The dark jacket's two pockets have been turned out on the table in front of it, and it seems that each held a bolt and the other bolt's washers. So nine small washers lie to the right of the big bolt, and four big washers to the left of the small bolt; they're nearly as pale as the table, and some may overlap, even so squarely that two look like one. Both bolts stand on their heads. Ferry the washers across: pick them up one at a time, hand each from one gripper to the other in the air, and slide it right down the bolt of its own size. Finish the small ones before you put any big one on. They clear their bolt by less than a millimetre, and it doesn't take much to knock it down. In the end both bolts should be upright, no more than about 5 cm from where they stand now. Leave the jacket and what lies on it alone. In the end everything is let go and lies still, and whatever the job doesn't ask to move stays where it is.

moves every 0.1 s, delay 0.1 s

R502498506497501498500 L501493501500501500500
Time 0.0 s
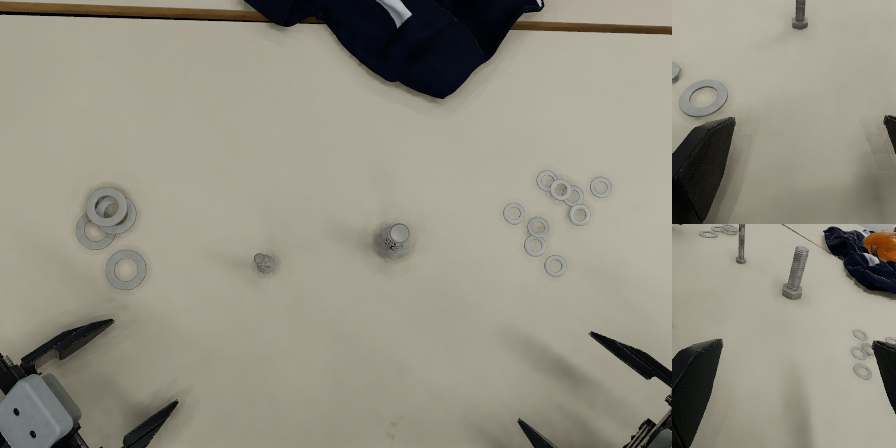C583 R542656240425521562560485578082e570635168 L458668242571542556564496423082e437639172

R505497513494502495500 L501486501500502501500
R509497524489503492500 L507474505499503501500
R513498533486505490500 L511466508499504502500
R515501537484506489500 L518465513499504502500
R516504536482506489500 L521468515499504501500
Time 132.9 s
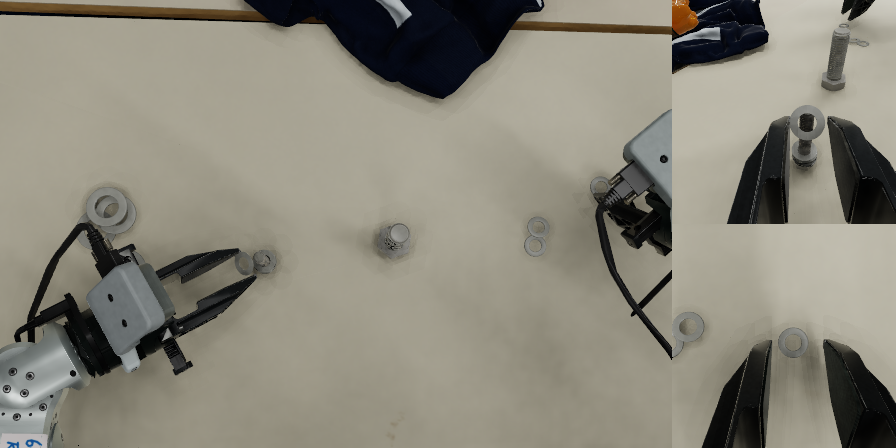C583 R559669280462582543577502564026e574624218 L481657262584526548550498414018e441646193

R499505499 L507501503
R498505499 L507500503
R498505499 L506501502
R498505499 L505501502
R498505498 L505500502
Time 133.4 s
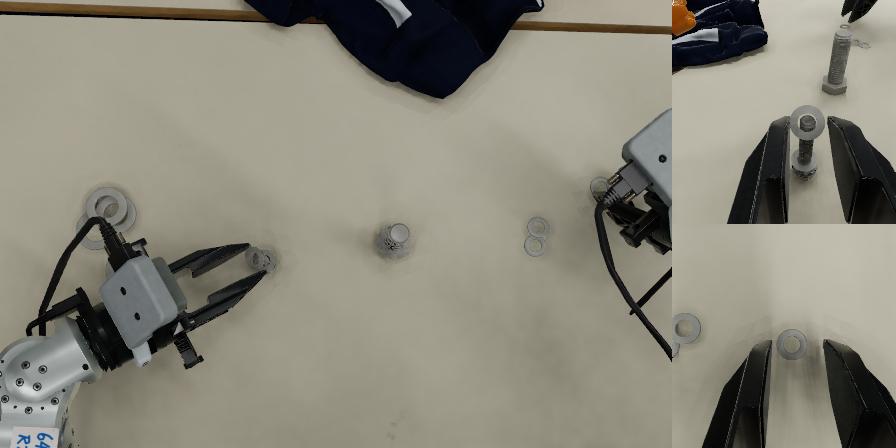C583 R559670281462582543577501564026e573625218 L483657263584526548550498414018e442647194

R498505498 L503500502
R498504498 L502500501
R498504498
R499503498
R500503499
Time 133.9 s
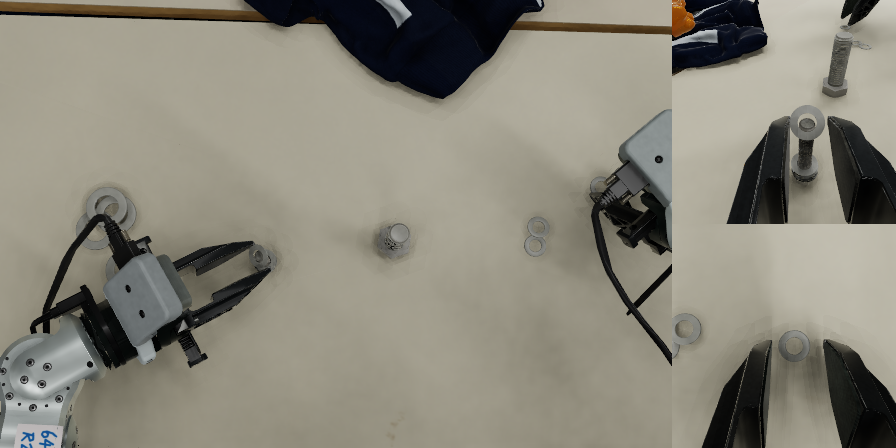C583 R558670281462582543576502564026e573625218 L483657263584526548550498413018e442647195

R500502499
hold
hold
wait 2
L500501500498500503490
L500502500497500506490
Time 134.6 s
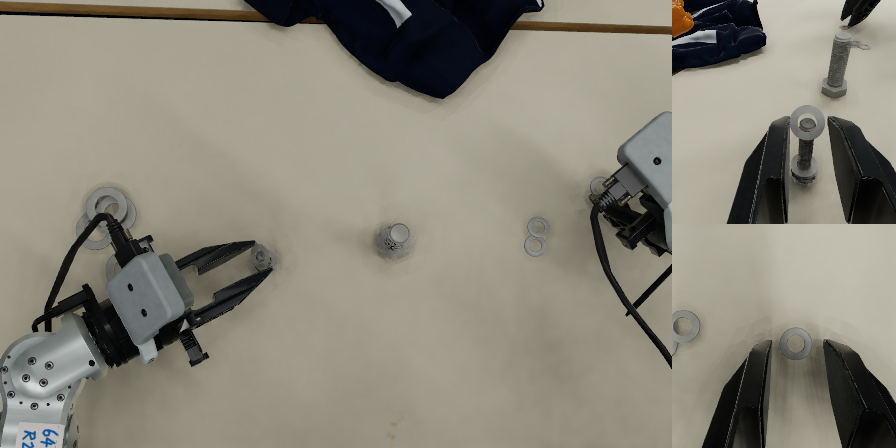C583 R559671280462582543577502564026e573625218 L484658264583528548550498414018e441646196

L500503499494501512490
L500503499492501517490
L500503499490500519490
L500503498490500519490
L498504497489500519490
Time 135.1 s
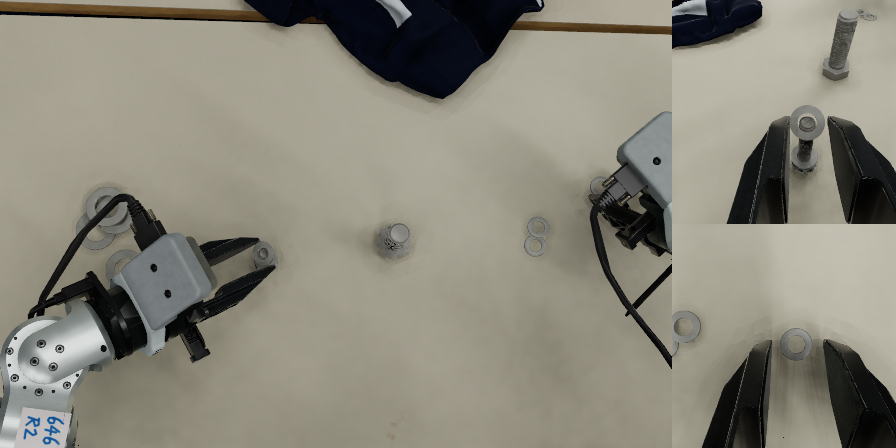C583 R558671280462582543576502564026e573625218 L484657264576549542549498413018e439642202

L497504497489499520490
L497504498489499520490
L496505497488499520490
L495506498490498517490
L494507497491498515490
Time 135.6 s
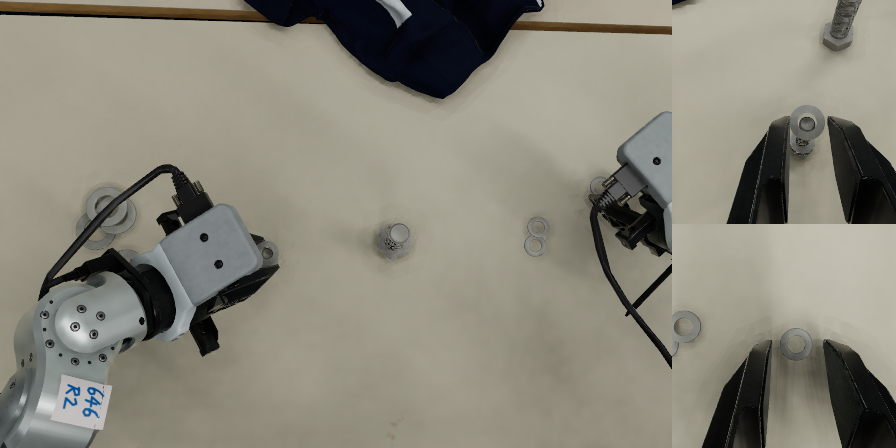C583 R558671280462582543576502564026e573625218 L485657264559574532549499413018e438635214

L494505499495498509490
L495503500498499505490
L495502501
L496499503
L496498503
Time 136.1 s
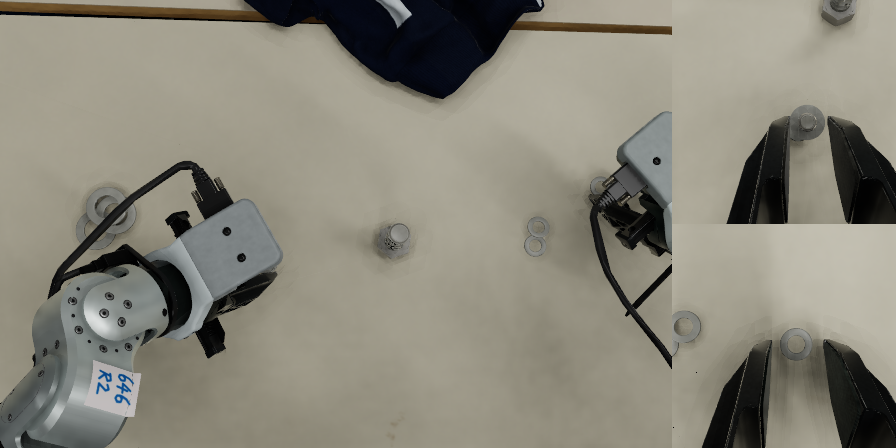C583 R558671280462582543576502564026e573625218 L484659263553580528549498413018e439632217

L496498503
L497498503
L499498503
L499499502
hold
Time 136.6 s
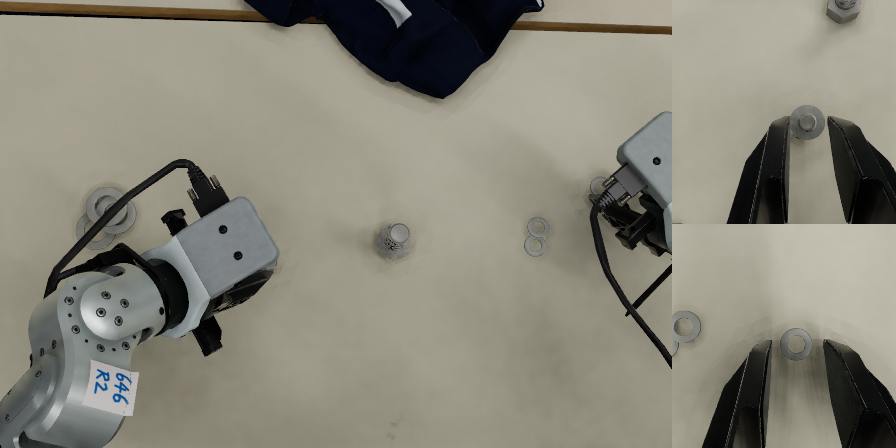C583 R558671280462582543576502564026e573625218 L484659263553580529550499413018e439632217

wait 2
R500502500 L500502500
R500504500 L500505500
R500505500 L500509500
R501506500 L500511499
R501505499 L501513499
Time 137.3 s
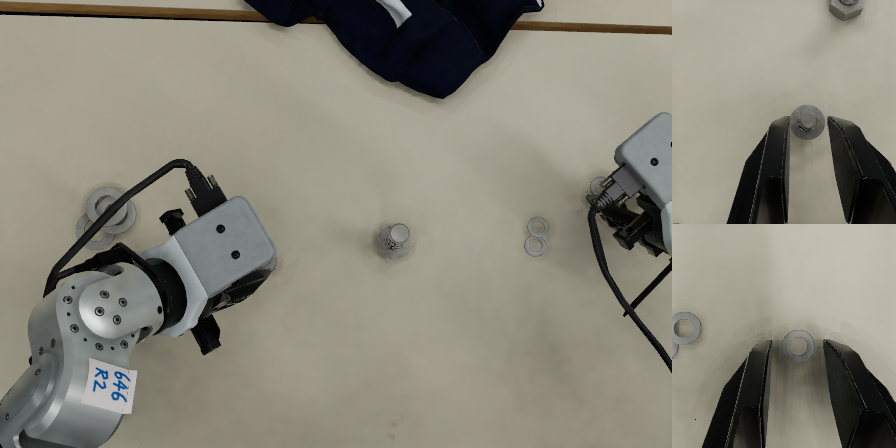C583 R558672280462582543576502565026e573626218 L483661263553580529550498413018e439633216

R501505499 L502513499
R501503500 L502512499
R500502500 L502511499
R501502500 L502509499
R501502500 L502508499
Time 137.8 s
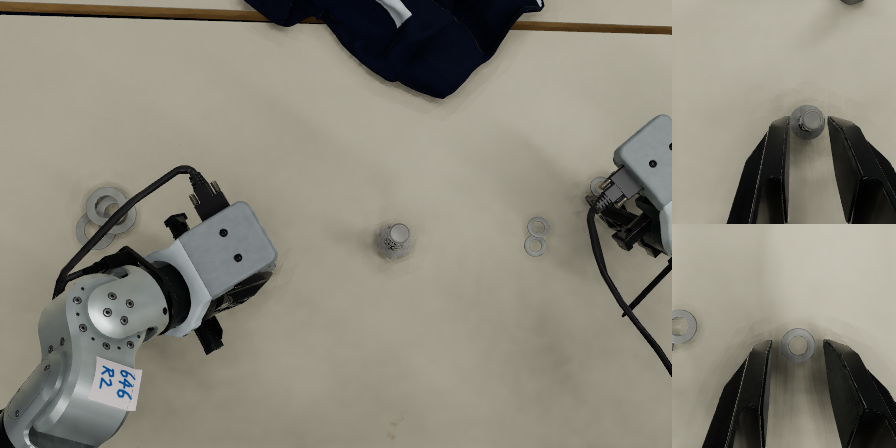C583 R558673280462582543576502565026e573626218 L483665263553580529550498413018e439634215

R501502500500500499474 L502505499499500499514
R500502499500500499474 L502503499499500499508
R499502498499500500482 L502502499499500500505
R499502498499500500483 L502501498
R499502498499499501483 L502501498
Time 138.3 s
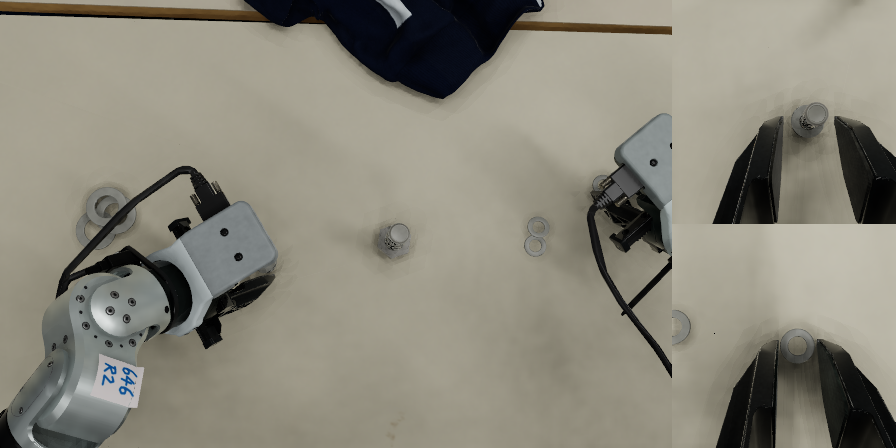C583 R559673281463582544577500564018e573626218 L483666263553580528550498414026e439635215

R499501498 L502501499
R499501499 L502501499
R498495500 L498496498
R498489502 L494491496
R496479501503498502490 L493485495498500496500
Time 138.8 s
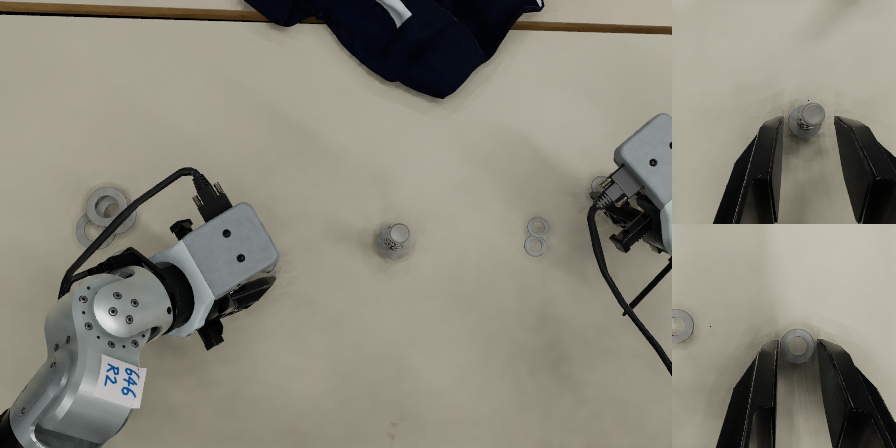C583 R558673280462583541576503565018e574626217 L482666263552580529551499414026e439635214

R497468503508497504490 L493483496495500492500
R491460501514494508490 L495482496491500486500
R486458499517492511490 L495481498489499482500
R480458498519490513490 L496479500488498480510
R477455500520490513490 L497478500487498479510
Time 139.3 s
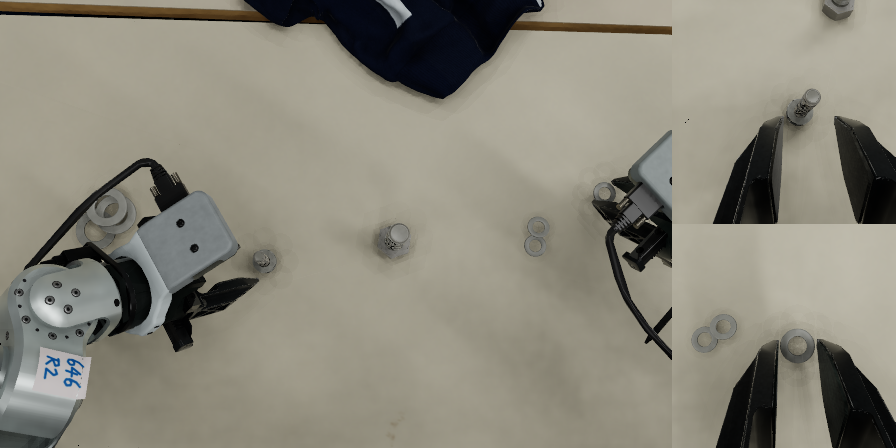C583 R554662277450572547570502571018e577625212 L480658262566572522549480415029e437632214

R475456499521490513490 L499478502486498479505
R474458497521490512490 L501477503487498479500
R473461495520491512490 L504477504487498479500
R471461496520490513490 L506478504487499479500
R471464495520490513490 L508479504487499479500
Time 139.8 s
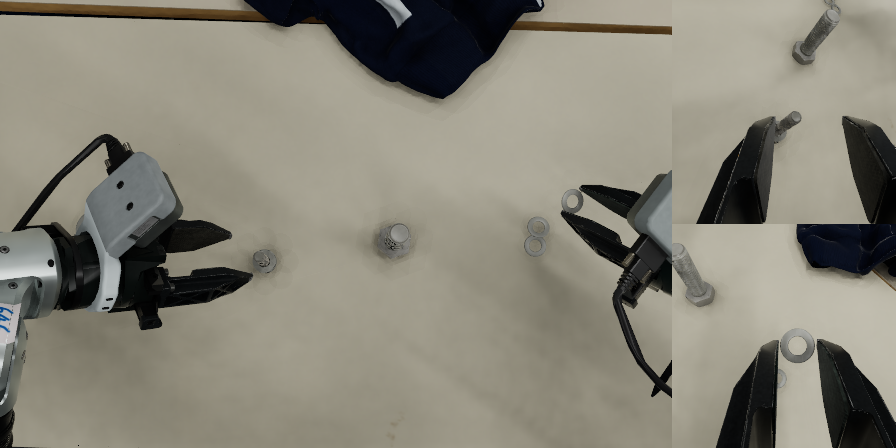C583 R543650273430549552559498581018e579628204 L481649264584552513542451423035e437631217

R471466494520491513490 L508481504486499479500
R469469493519491512490 L510481505487499478500
R469470493520491512490 L510481505486498479500
R469472494519491512490 L511481505487498479500
R469475493519491512490 L512481505487499478500
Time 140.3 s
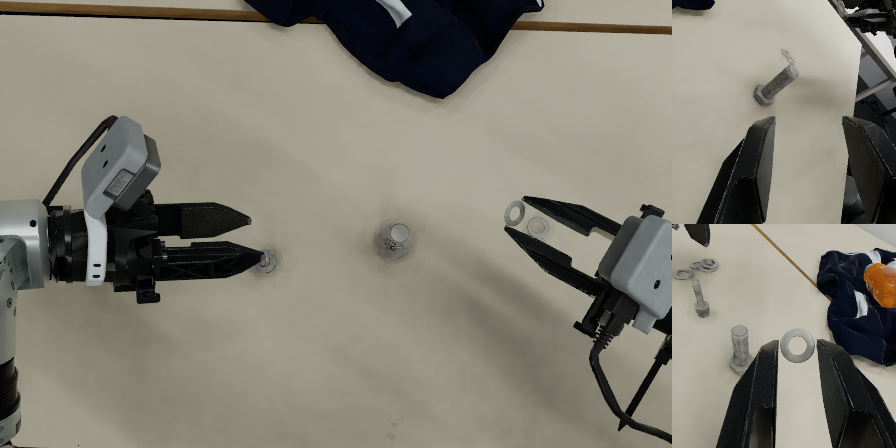C583 R527638269415517549547488587018e574635202 L485642266597524508523426437035e442630221

R467479493518491511490 L514482505487499478500e508497508
R465480493518490511490 L513483505487499479500e507497507
R464482495518490511490 L515484505487499479500
R464485497518491511490 L516484505487499479500
R468490499518491511490 L516485504487498479500
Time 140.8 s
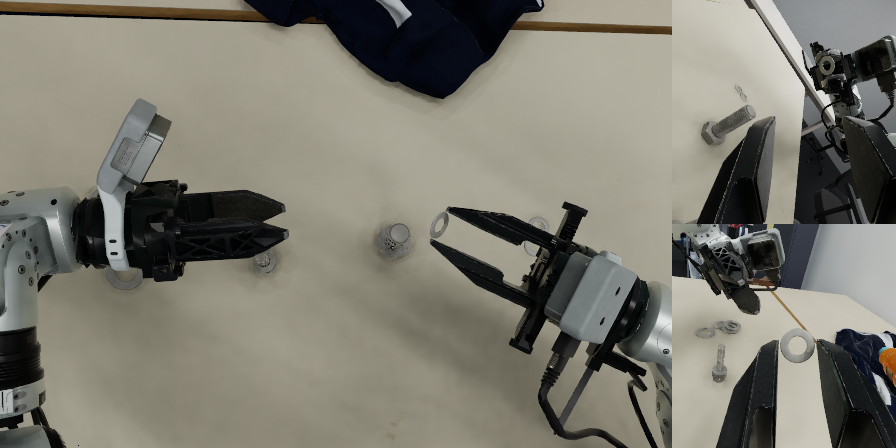C583 R513632266408492539539477589018e566642204 L491637269600497508502413451035e446630224

R474494501517491510490 L515484503488498479500
R482497503517491510490 L516485502488498478500
R487499502516491511490 L516487500488499479500
R493500501512494508490 L511490500491499485500
R498500501509496506490 L508491499494499489500
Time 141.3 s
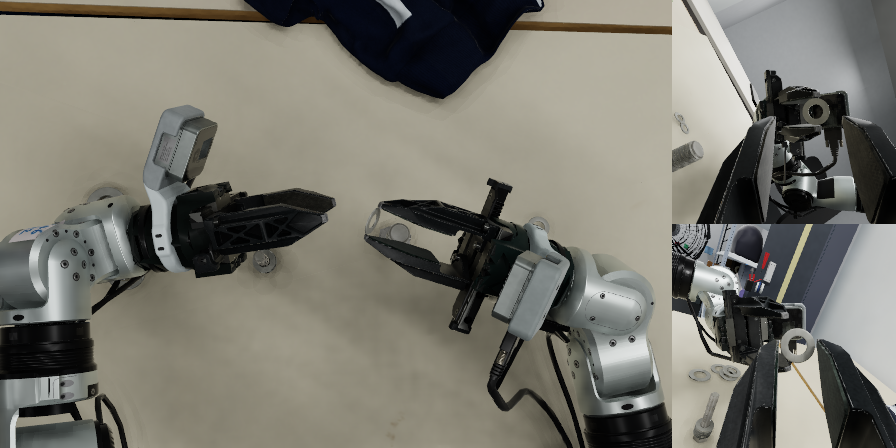C583 R504632267407470521532463587018e554646211 L499633270594470514477409466035e453635224

R499497500508496505490 L509492497495500490500
R499495501508497506490 L510492496496500490500
R501495501505499504490 L507492497498500494500
R502495501503500502490 L505492496500501497500
R501494500 L506493495
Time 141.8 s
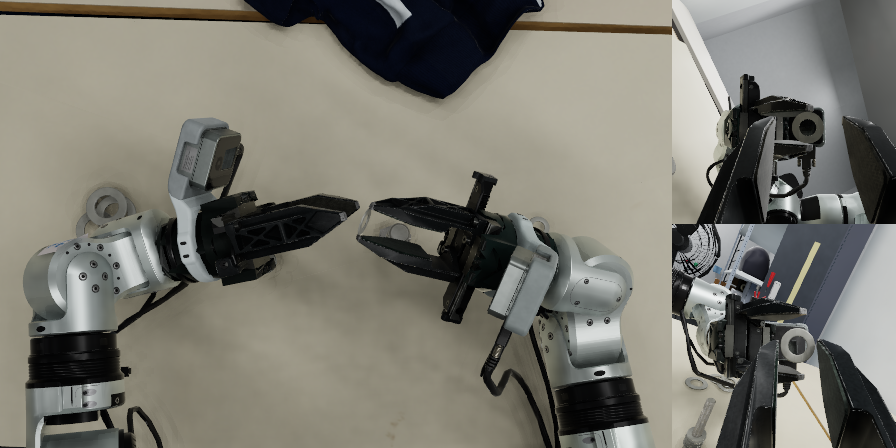C583 R504632267408465516530460587018e551645214 L501632269592464517470409470035e455638223

R501494500 L507494495
R501494501 L506494496
R500494501 L505494496
R500496500 L504494496
L504495496
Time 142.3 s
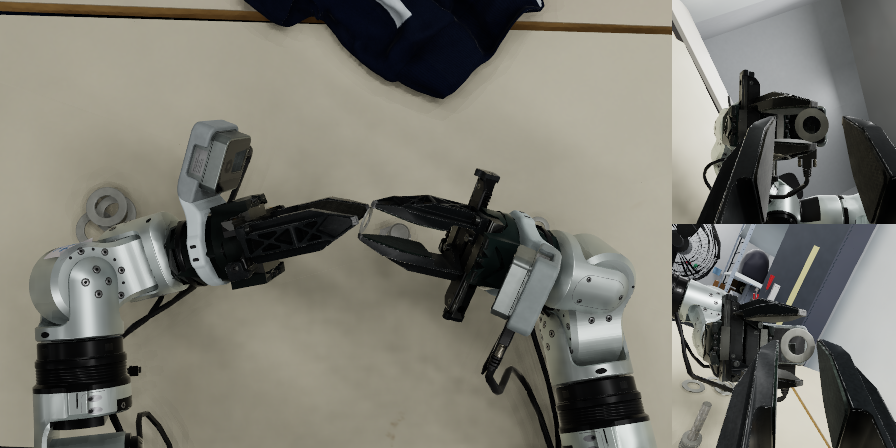C583 R504631267408464516531459586018e551645215 L503632268592464517470409470035e456639222

L503495497
L502496497
L502496498
L502496498
L502497498
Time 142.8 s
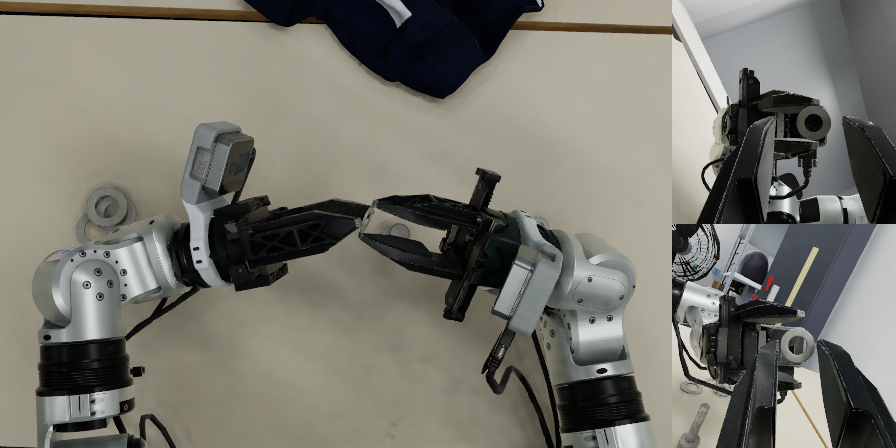C583 R504631267408464516531459586018e551645215 L504632268592464517470410470035e456640222

L501497499
L500498499
hold
hold
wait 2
L500499500500500500465
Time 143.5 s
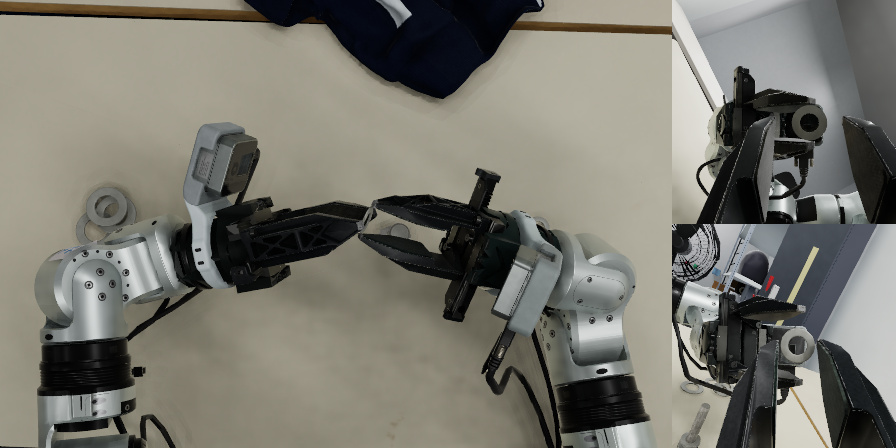C583 R504631267408464516531459586018e551645215 L504631267591463516468410470028e456640222

L500500500500500500465
L500500500500499500479
L500500500500499500482
L500501500500500500482
L500501501500500500482
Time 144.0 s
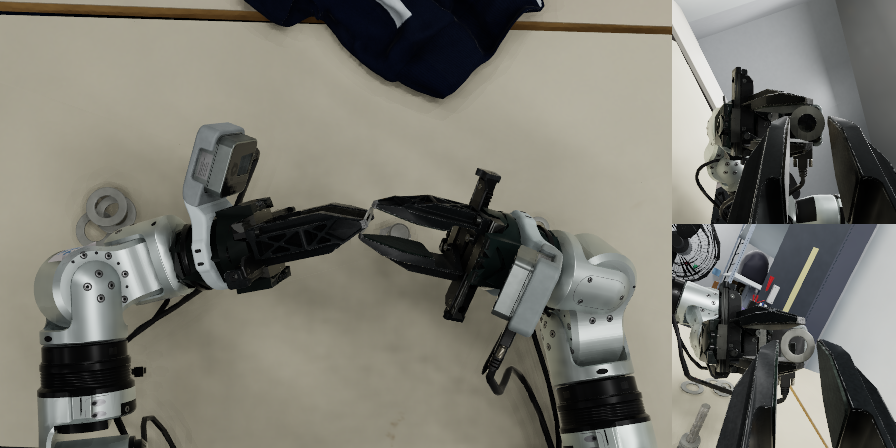C583 R504631267408464516531459586018e551645215 L504631267591462516468410469018e456640222

R500500500500500500514
R501500500500500500508
R505500497497502499505 L497499502502499502490
R509499495494505497500 L494498503504498505490
R516498493489508495500 L487497503509497508490
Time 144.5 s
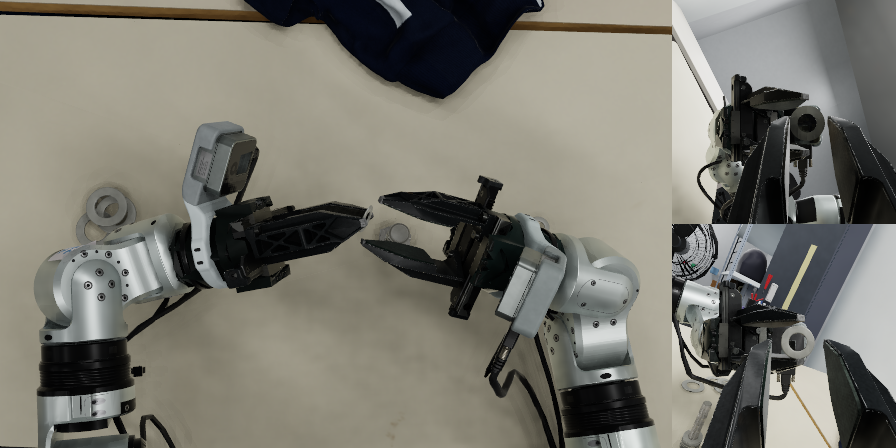C583 R506632267408466520533462586026e554645211 L503630268592463516470410468018e455639222

R519497493487510493500 L483497503512496510490
R521499494485512493500 L481499501513496511490
R523500496485513493500 L481501499513496511490
R524502499485513494500 L481504497513496511490
R525503501485513494500 L481506496514496511490
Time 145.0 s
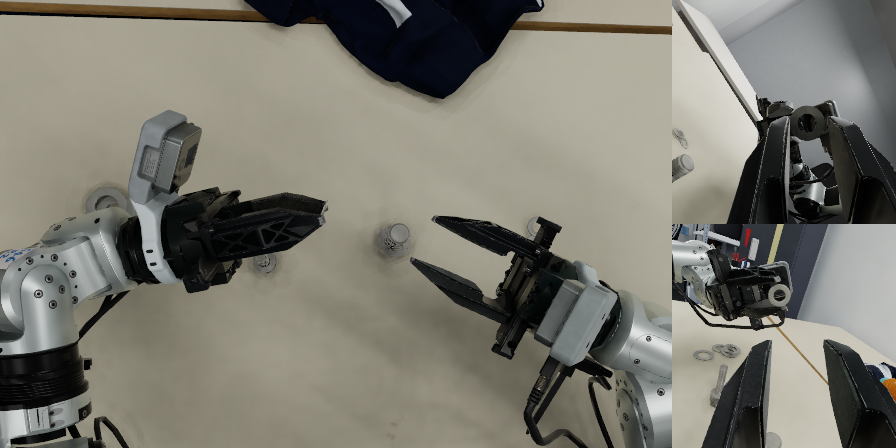C583 R516634264410485542544477587026e566644199 L495630268596476517487414452018e449638220

R525506503484514494500 L481507495514496511490
R525508503484514493500 L481508495514495511490
R525510504484514493500 L483510495513496511490
R525511504484514493500 L483510495514496511490
R524513505484515493500 L482511495514495511490
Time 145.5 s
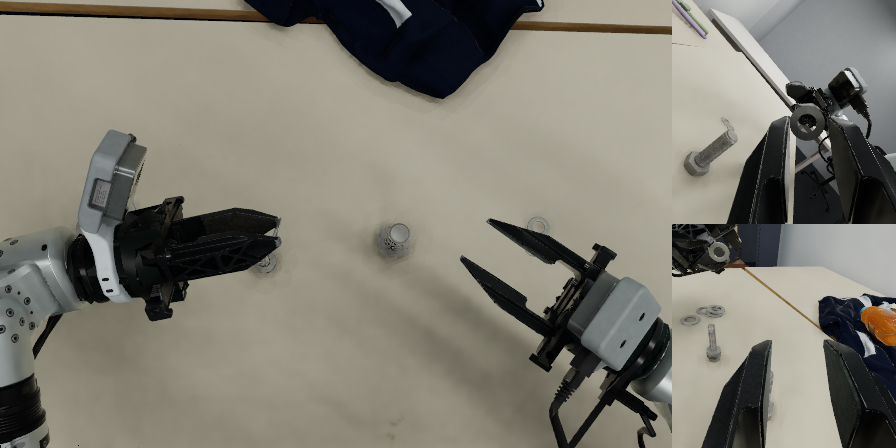C583 R526640265421511560560493580026e574638193 L486635265598491519506425435018e442638214

R524514505484515493500 L483512494514495511490
R523515506484515492500 L483511495514495511490
R523517506484515492500 L484511496515495511490
R522519506483514492500 L484513496515494511490
R521517506484514492500 L485514496515494512490
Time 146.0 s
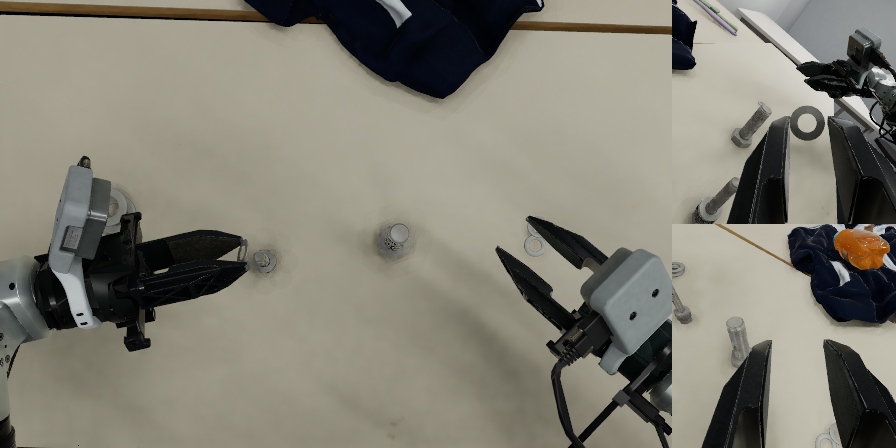C583 R533647267435534568573502568026e576635194 L481640262597501524519438424018e439639208

R521518507484514492500 L485515497515494512490
R520520506484515492500 L487516498514495512490
R520522505483515491500 L488517498514494512490
R519525504482515491500 L489518498514494512490
R516525503482514492500 L491518500514494512490
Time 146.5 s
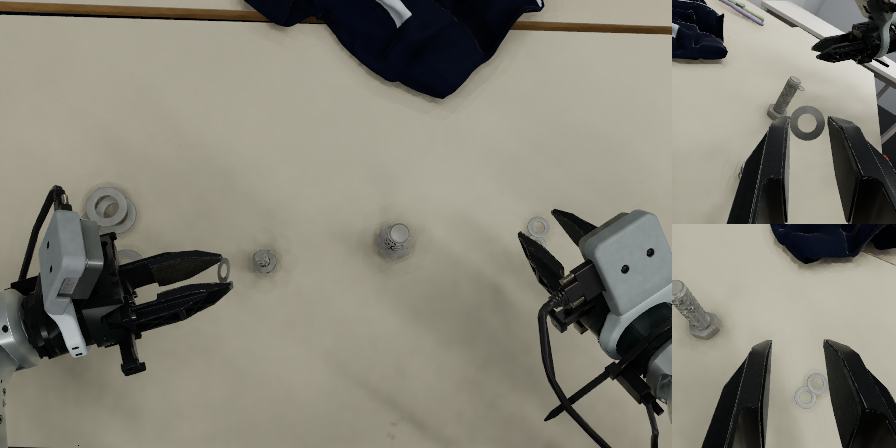C583 R540655270455557569586505551026e576634200 L477648259594513531534458416018e437642200

R513523502484513493500 L494516501513495510490
R511519501487510495500 L495513501511496509490
R509516501488509495500 L497512501509496508490
R509513501490509495500 L498510501508496508490
R507511501491509496500 L498510501507496507490
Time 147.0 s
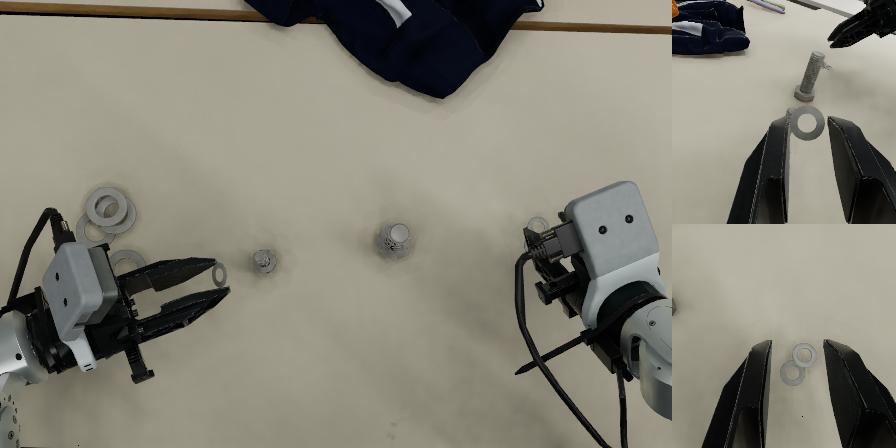C583 R542663271471573561593506537026e571636209 L476653259590519538542475413018e438644196

R507509500492508496500e498496510 L498508501506497506490
R507506502490510495500e494495517 L498508501508496508490
R503508501486511495500 L499509501511496510490
R500506500489508497500 L498506500509497508490
R504504498490508497500 L498504501507497507490
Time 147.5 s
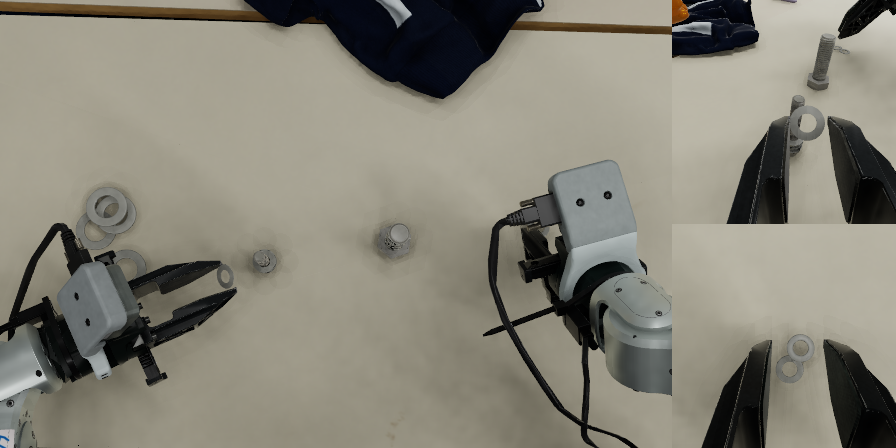C583 R543667271486585551597501524026e566636216 L477656259587523544547491412018e439645193

R506502500491508496500e500491511 L498504500507497507490
R500501501494505500500e503490508 L498504500505497505490
R502501500497504500500 L498503500502498503490
L497502500
R502499501 L497502499
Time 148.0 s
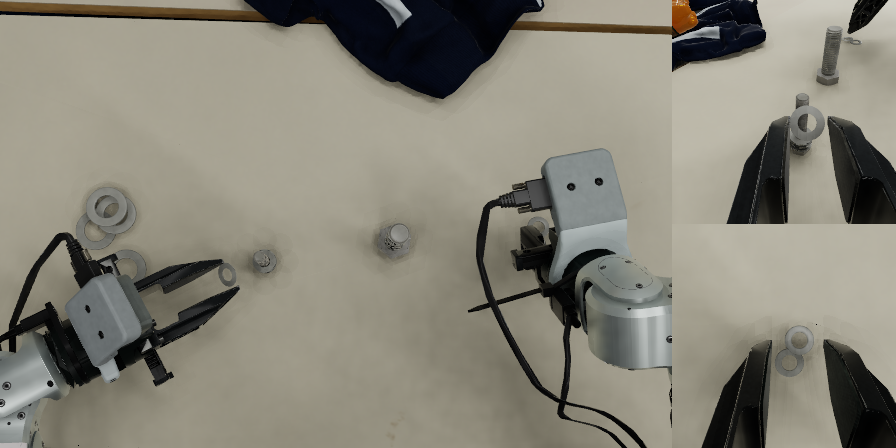C583 R543668271491588547598500519026e565635219 L477656260585525547549498413018e440645191

R502499501 L497502499
R502499501 L497502500
R502499501 L497502500
R502499501 L497502500
R502499501 L498501500
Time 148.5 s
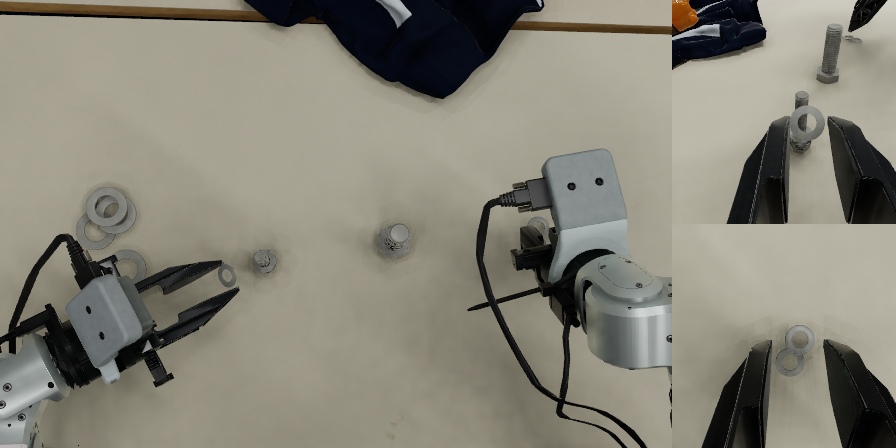C583 R544668271491588546598501518026e565635219 L477657259584526547549498413018e440645191

hold
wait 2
L502500501
R500501500 L505500503
R500502500 L507500503
R500502500e507493499 L509500504
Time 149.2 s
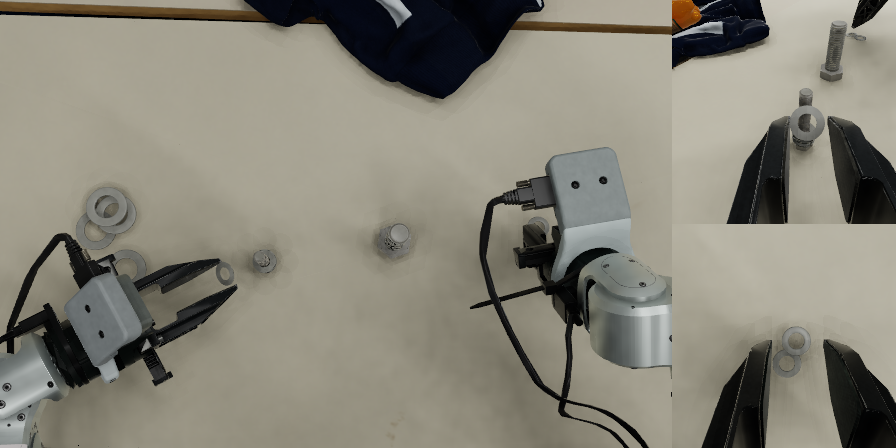C583 R544668271491588547599501517026e566634219 L477657260584527548550498413018e440645192

R500503500e509492499 L510500504
R497504499 L509500503
R493503499 L509501503
R497502500 L509501503
R499502500 L509500503
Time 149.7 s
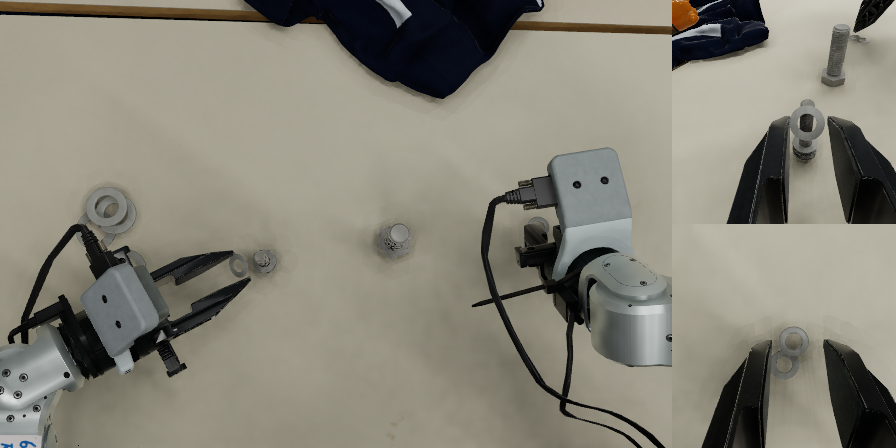C583 R544669271491588546599502517026e567633218 L480657262584526548550498413018e441646193

R500503500 L508500503
R499504500 L508500503
R499504500 L508500503
R499504499e504497499 L507500502
R498503499e504496499 L506500502
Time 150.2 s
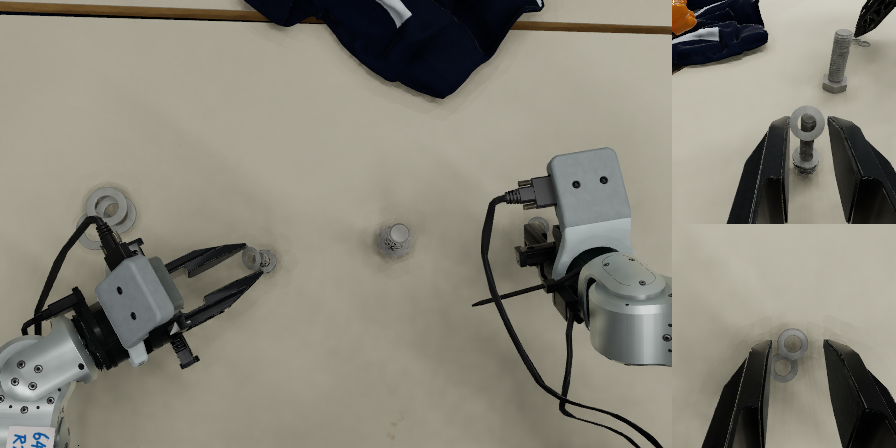C583 R545670271491588547599501517026e567633218 L482657263584527548550498413018e442646194

R498503499 L506500502
R495502499 L505500501
R497500500 L504501500
L503500500
L503500500
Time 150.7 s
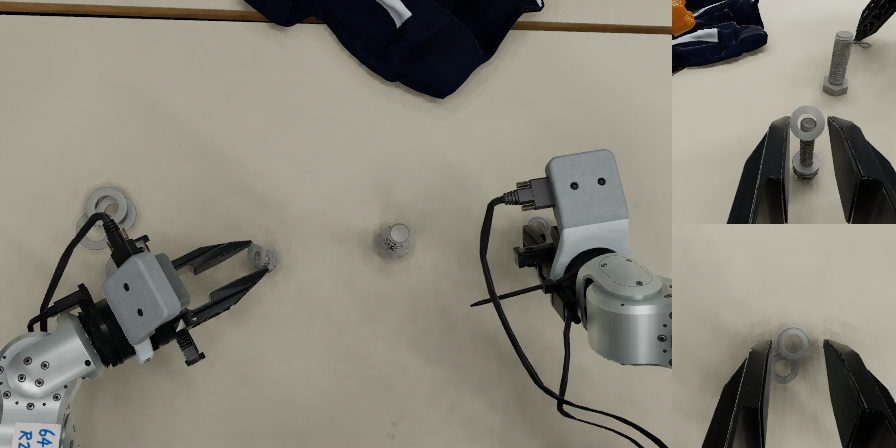C583 R544671271491588546599501517026e568632218 L483657263584527548550498413018e442646195

L503500500
L503500500
hold
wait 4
L500501500499500503490
L500502500497500507490
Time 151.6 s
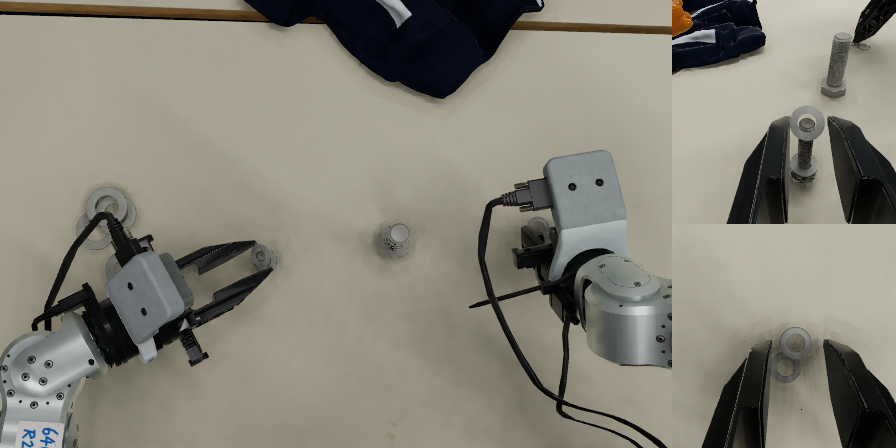C583 R544671271491588546598501517026e568632218 L484657264584527547550498413018e442646196

L500502500494500512490
L500503499492500516490
L499503499491500519490
L499503498490500520490
L498502498490500520490
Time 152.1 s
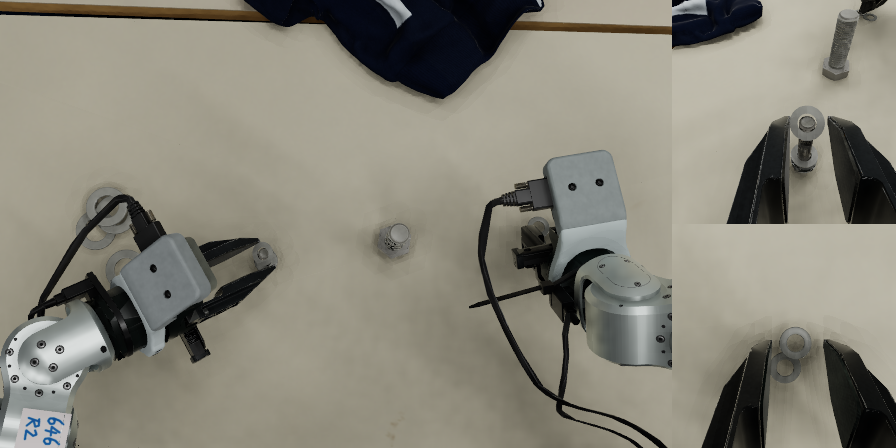C583 R544671271491588546598501517026e568632218 L484657264576550542549498413018e439642202

L498503498489500519490
L496504498489499519490
L496505498489499520490
L495506497490498518490
L495506498491498515490
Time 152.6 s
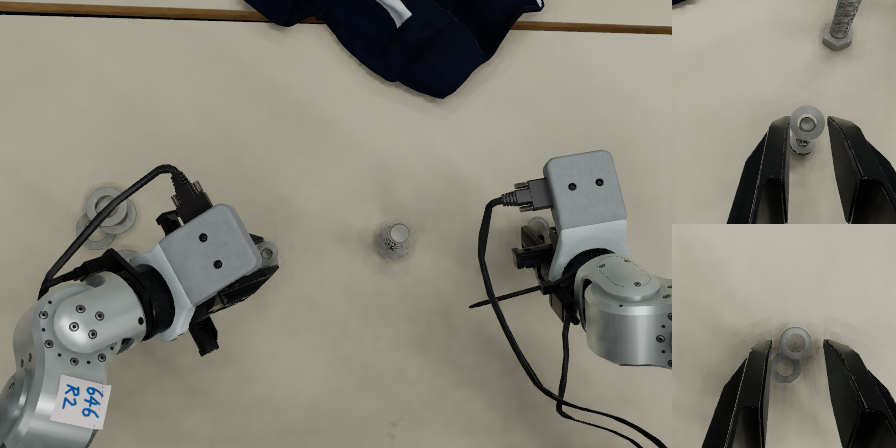C583 R544671271491588547598501517026e568632218 L485658264558576531549499413018e438634214

L494506498494498509490
L495504500497498504490
L495501501
L496499503
L496499503
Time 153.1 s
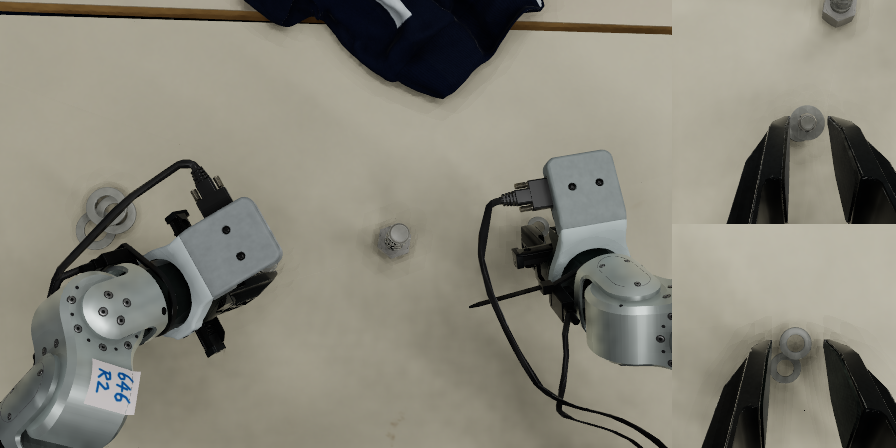C583 R544671271491588547598501517026e568632218 L484659263554580528549497413018e439632218

L496499503
L497499503
L498499502
hold
hold
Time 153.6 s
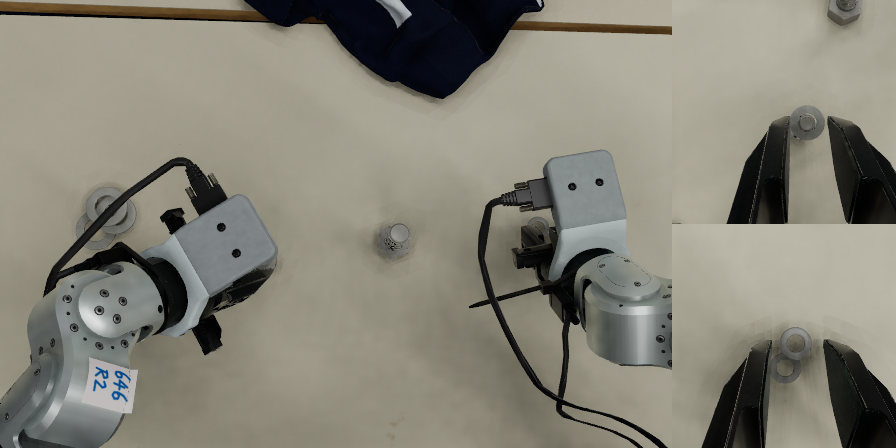C583 R544671271491588547598501517026e568632218 L484659263553580529550498414018e439632217

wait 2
R500503500 L500502500
R500505500 L500504500
R501507500 L500507500
R502508499 L501510500
R502508498 L501511500
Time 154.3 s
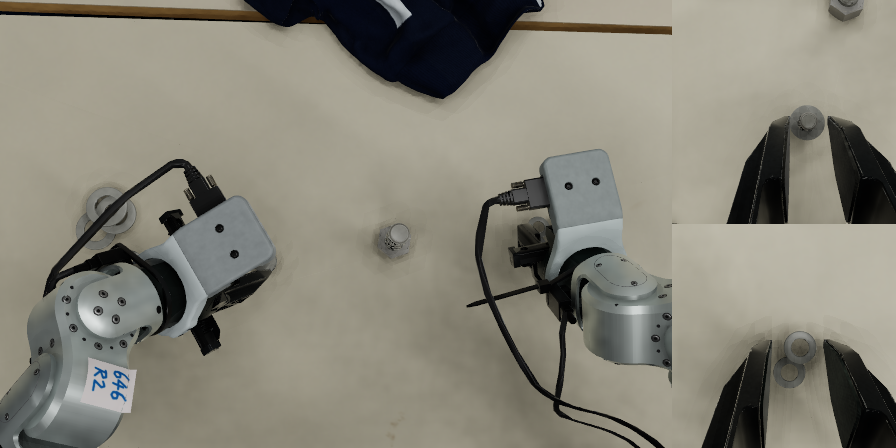C583 R543672272490588547598502518026e568632218 L483661263553580528550497414018e439633216

R502507498 L502512500
R503505498 L502511500
R503504498 L503510500
R502504497 L502507500
R503504498 L502506500
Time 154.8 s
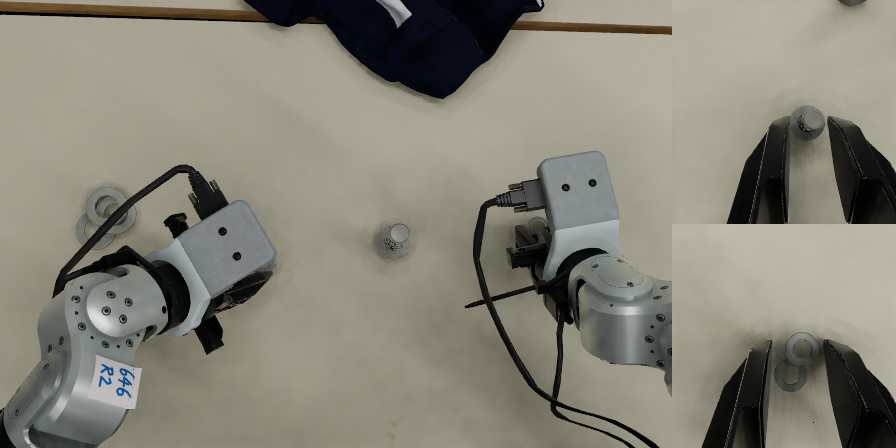C583 R543672272490588547598502518026e568633217 L483665263553580528550497414018e439635215

R503503498499500499474 L502503499500501500514
R502502498499500499474 L502502499500501500508
R501502498499500499483 L502501499500501500505
R501502498499500499483 L502501499
R501502498499500500483 L502501499
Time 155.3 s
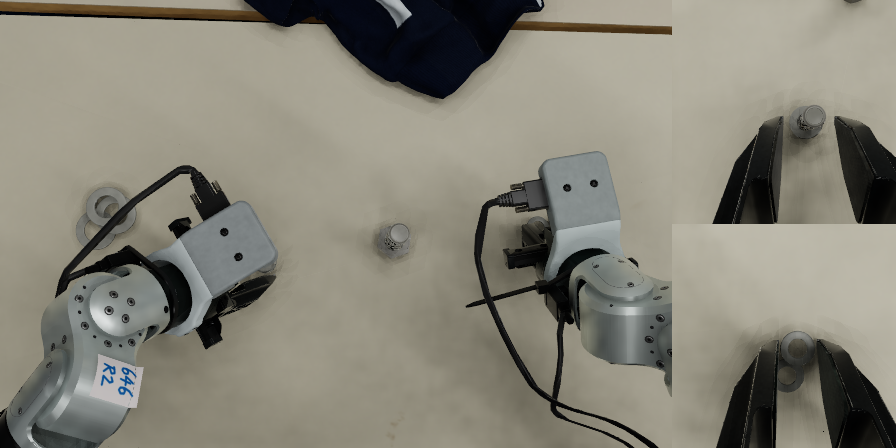C583 R544673272491588547598501518018e568633217 L483666263553580528550497413026e439635215

R501502498 L502501499
R501502498
R500499500 L498496498
R500497501 L495491497
R500495501 L493487496499500497500
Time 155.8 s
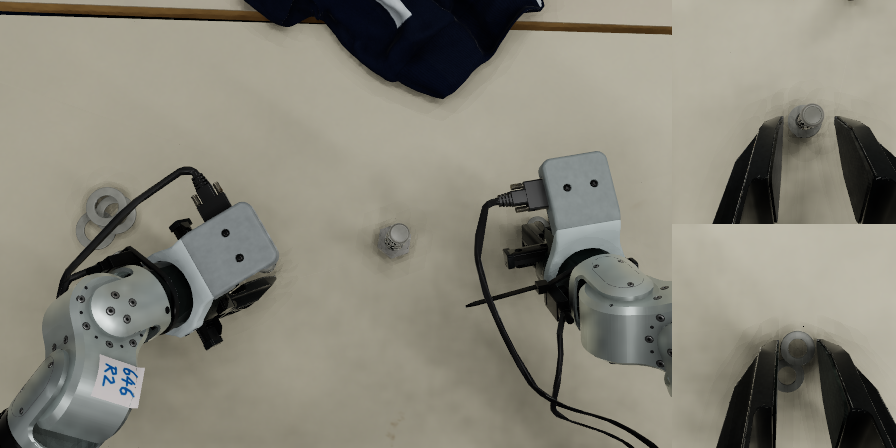C583 R544673271491588547598501518018e568633218 L482665263552580529550499414026e439635214

R499492502 L494486496497500494500
R499488503 L497485496493500490500
R498484506 L497484497491499486500
R498477507506498503490 L497483499490499485510
R497473506510495505490 L498482499491499484509
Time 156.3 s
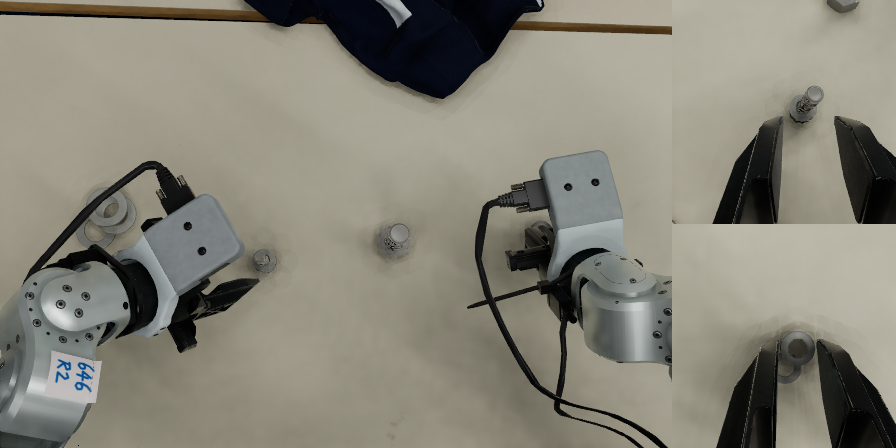C583 R545669271490588546598501519018e570631217 L480659262564573523550482415032e437633214

R495469504515491507490 L499482500490499484505
R491467503518488508490 L500481501491499484500
R490466504520487508490 L501481502491499484500
R488464505521487509490e516492479 L502481502491499484500
R487465504521487509490e515493478 L503481502490499483500
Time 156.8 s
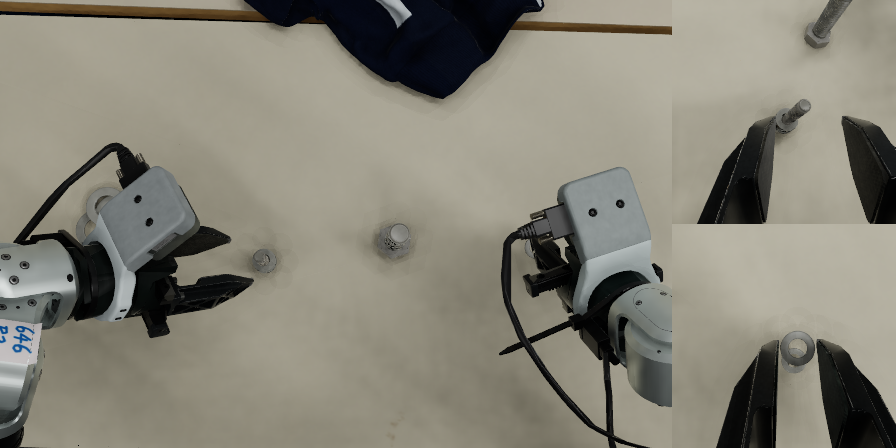C583 R542661269473577557593506535018e574630211 L479653263577562516547463420034e437631215

R486465504522488509490 L505482502490500483500
R482466503522487509490 L507482503490500483500
R484464504523487509490 L507483503491500483500
R484465503523487508490 L508483503490499483500
R483467502523487508490 L509483503490499483500
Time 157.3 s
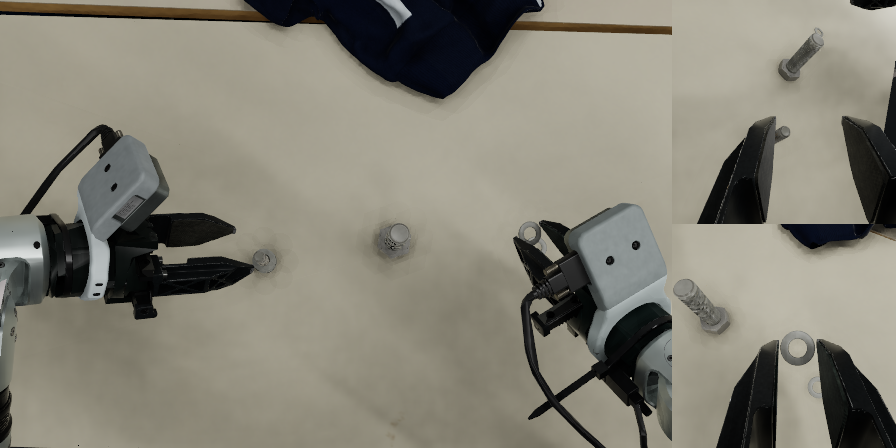C583 R536651268451556567584508554018e579629202 L481647264589544511537442427034e438630218

R482467502523487508490 L510483503490500483500
R481469501522487508490 L509483503490500483500
R480471500522487508490 L509484504491500483500e503494507
R479473499522487508490 L511484504491499483500e503495506
R477476498521486508490 L512485503491500484500
